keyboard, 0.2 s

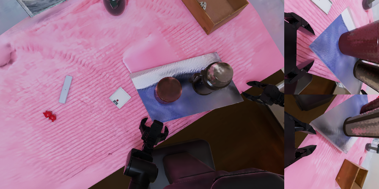R 543 1138 169, -52 77 37, 45 -13 89, 45. L 77 1168 0, 26 79 56, 91 0 -41, 94. Camera 1183, 0 99 12, 100 0 0

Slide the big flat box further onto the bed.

R> d14 s42 k3 e5 j3 L> a2 w2
